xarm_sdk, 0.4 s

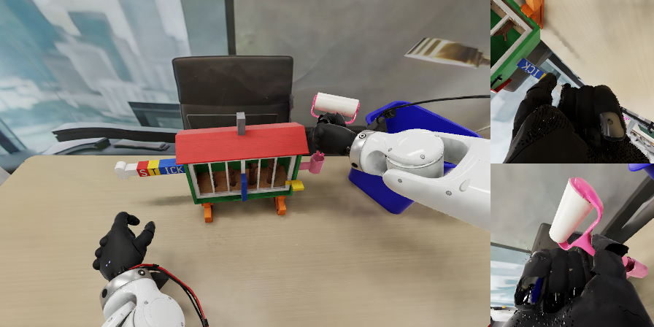R 648 -220 243, 85 -38 -37, -41 -91 -1, 19, tips -19 -137 202, -15 -160 195, -21 -125 110, -6 -125 109, 8 -117 98. L 429 230 138, 91 -27 -32, 26 96 -6, 22, tips -12 128 204, -3 157 196, -19 123 108, -9 124 94, 8 116 92. Camera 166 -8 612, 69 1 -72, 1 -100 0
right.set_servo_cartesian([648.3, -219.6, 242.8, -178.8, -68.5, -25.1])
right.set_gripper_position(168)
right.move_thumb(-18.6, -137.0, 202.0)
right.move_index(-15.2, -160.3, 195.4)
right.move_middle(-20.9, -124.9, 110.5)
right.move_ring(-5.8, -125.1, 109.4)
right.move_little(8.0, -117.4, 98.2)
left.set_servo_cartesian([429.2, 230.4, 138.0, -169.0, 71.2, 175.4])
left.set_gripper_position(201)
left.move_thumb(-12.3, 128.2, 204.2)
left.move_index(-2.7, 156.5, 196.3)
left.move_middle(-19.3, 123.0, 108.0)
left.move_ring(-9.0, 124.1, 93.6)
left.move_little(7.5, 115.6, 92.4)

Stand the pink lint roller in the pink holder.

right.set_servo_cartesian([649.5, -218.2, 240.5, -176.5, -69.7, -27.7])
right.set_gripper_position(0)
right.move_thumb(-18.7, -136.9, 202.1)
right.move_index(-15.4, -160.6, 195.6)
left.set_servo_cartesian([429.2, 230.4, 137.8, -168.9, 71.2, 175.4])
left.set_gripper_position(216)
left.move_thumb(-12.2, 128.2, 204.1)
left.move_index(-2.6, 156.4, 196.2)
left.move_ring(-9.1, 124.2, 93.6)
